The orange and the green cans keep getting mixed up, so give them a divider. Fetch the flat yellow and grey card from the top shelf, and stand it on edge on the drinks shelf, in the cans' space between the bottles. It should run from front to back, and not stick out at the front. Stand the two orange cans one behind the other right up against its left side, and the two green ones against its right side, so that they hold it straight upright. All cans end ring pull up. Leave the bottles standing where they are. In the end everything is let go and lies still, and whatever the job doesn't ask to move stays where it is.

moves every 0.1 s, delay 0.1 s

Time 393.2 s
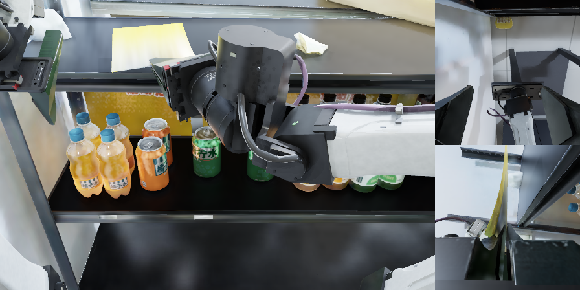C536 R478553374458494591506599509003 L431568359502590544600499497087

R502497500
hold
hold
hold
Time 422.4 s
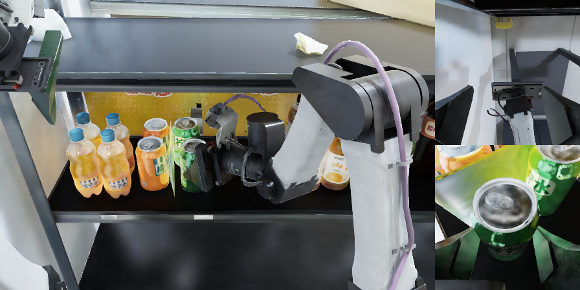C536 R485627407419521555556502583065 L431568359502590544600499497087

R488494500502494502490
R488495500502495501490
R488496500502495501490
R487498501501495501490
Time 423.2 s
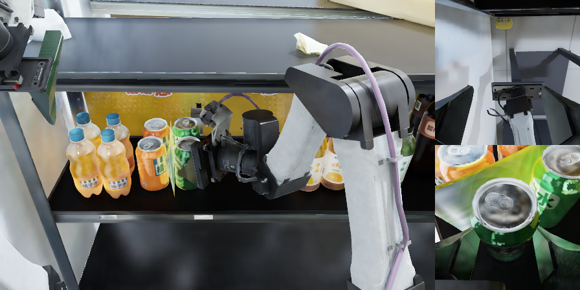C536 R482627410416519551552501585065 L431568359502590544600499497087

R493498496
R493498496
R493498496
R494498496
R495498497
R497498498
R498498499
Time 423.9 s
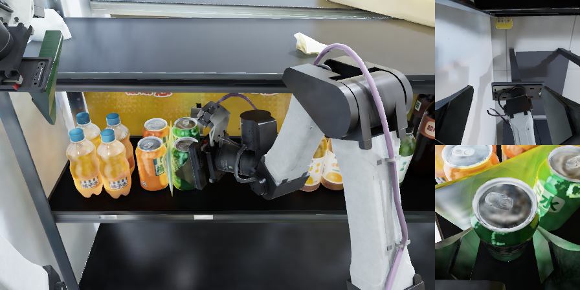C536 R481627409415518549550501586065 L431568359502590544600499497087

R499498499
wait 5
R498499500
R496499500
R494499500
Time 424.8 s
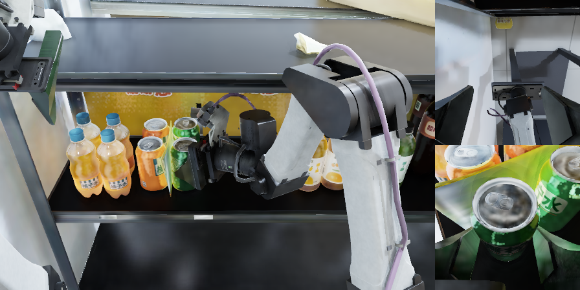C536 R480627409415518549550502587065 L431568359502590544600499497087

R493499501
R496499503
R499499504
R500499505
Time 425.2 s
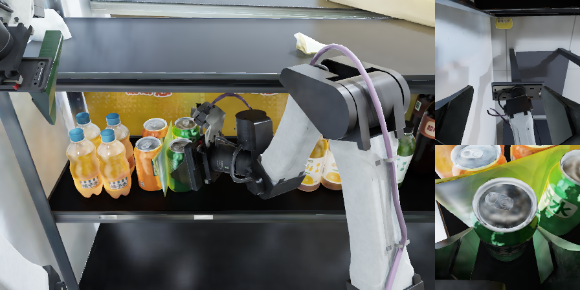C536 R478627408414519547548503588065 L431568359502590544600499497087

R501499505
R501499505
R501499505
R501499505
R501499505
R502499504
R502499503
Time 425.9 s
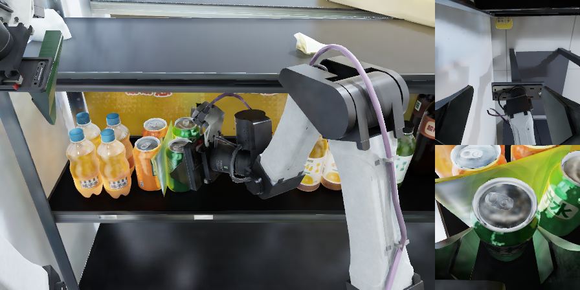C536 R478627408414519547548503588065 L431568359502590544600499497087

R502499503
R502499503
R502499503
R502499502
R502499502
R501499502
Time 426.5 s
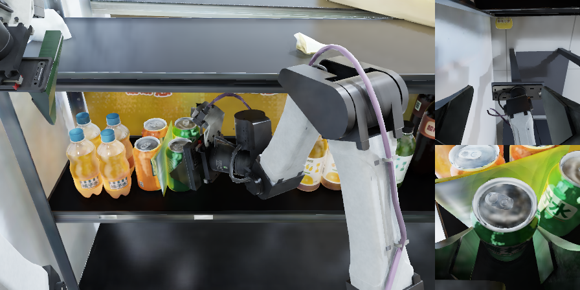C536 R478627408414518548549502587065 L431568359502590544600499497087

hold
hold
hold
R501499500501500500520
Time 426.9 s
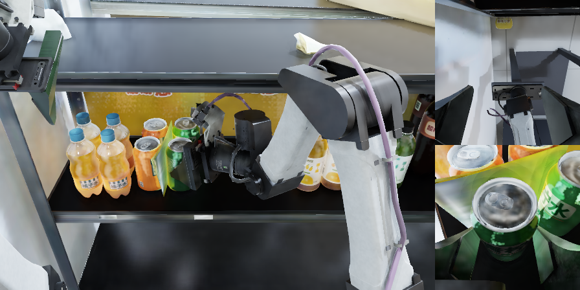C536 R478627408414518548549502587065 L431568359502590544600499497087

R501499500501500500521
R501500500500500499516
R501504498
R501506498497500498500
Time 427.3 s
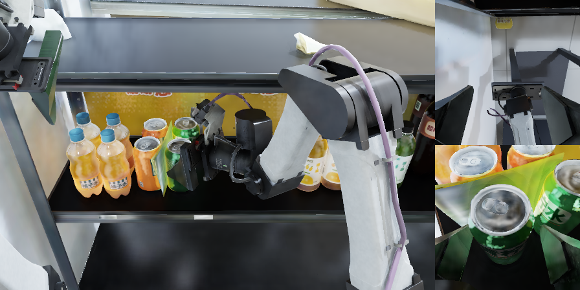C536 R478625409414516549549501587085 L431568359502590544600499497087

R502506498497500498500
R502506497497500498500
R508506494498503498500
R514504492498505499500
R519503488499508499500
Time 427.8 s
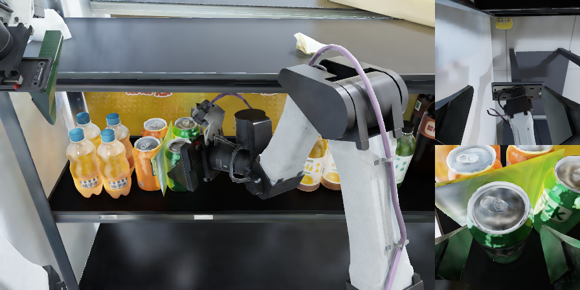C536 R478627409415518550550501586085 L431568359502590544600499497087

R523498486500509500500
R525488487502511502500
R527481488504513503500
R527473480505514504500
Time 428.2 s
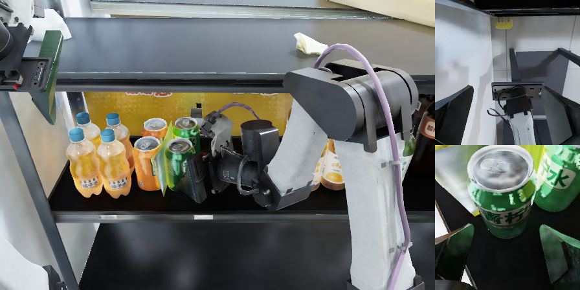C536 R485631404420523555557502582085 L431568359502590544600499497087

R526467473505516505500
R520457465506516506500
R511451459508515507500
R508453469507512507500
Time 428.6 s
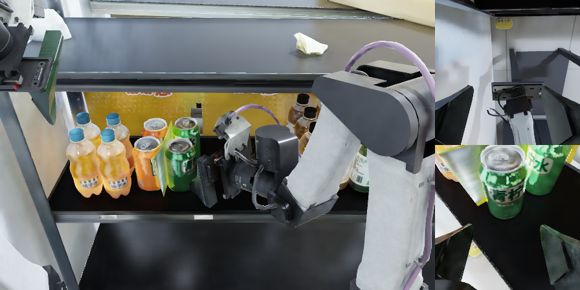C536 R492622395428519567568499573085 L431568359502590544600499497087

R512463482502510506500
R514484495498508503500
R511502496495505501500
R508512496494503500500
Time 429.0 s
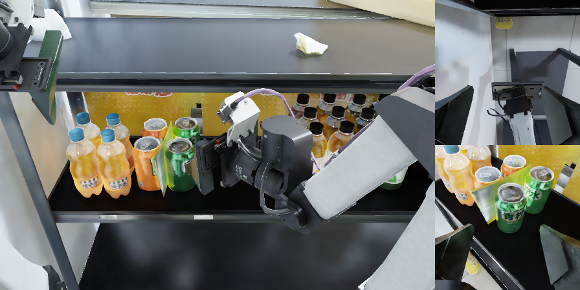C536 R493607390432508573573497568085 L431568359502590544600499497087

R506511495494502500500
R505509495496501501500
R504507495496501501500
R504505496
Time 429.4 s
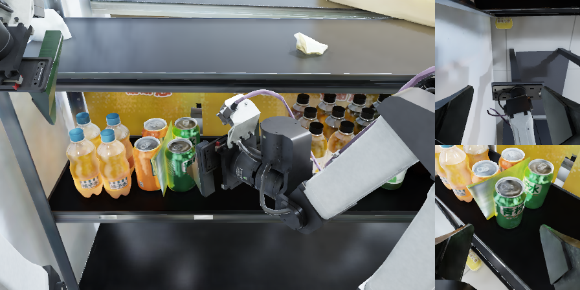C536 R493609390433511574574498567085 L431568359502590544600499497087

R502501497
R501498498
R500498499
hold
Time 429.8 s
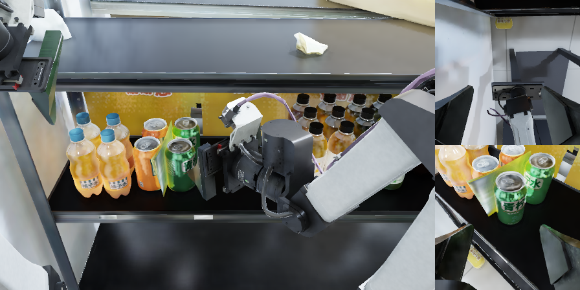C536 R494610389434512574574501567085 L431568359502590544600499497087

hold
hold
hold
hold
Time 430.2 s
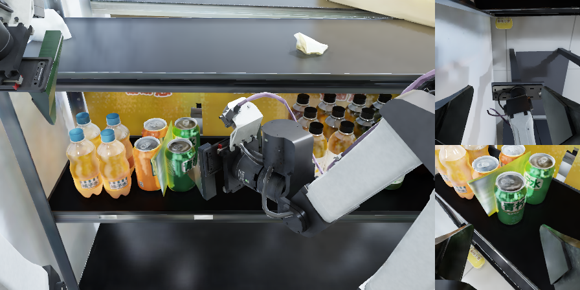C536 R494610389434512574574501567085 L431568359502590544600499497087

hold
hold
hold
hold
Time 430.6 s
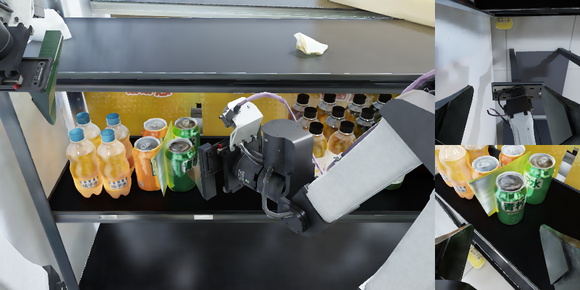C536 R494610389434512574574501567085 L431568359502590544600499497087

hold
hold
hold
hold
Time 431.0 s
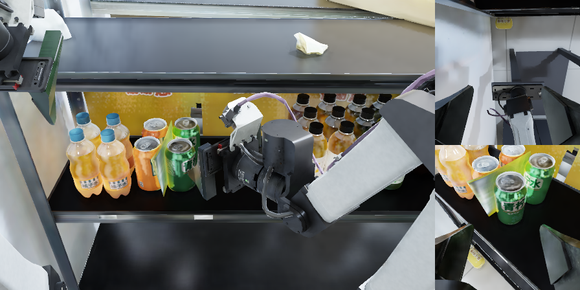C536 R494610389434512574574501567085 L431568359502590544600499497087

done
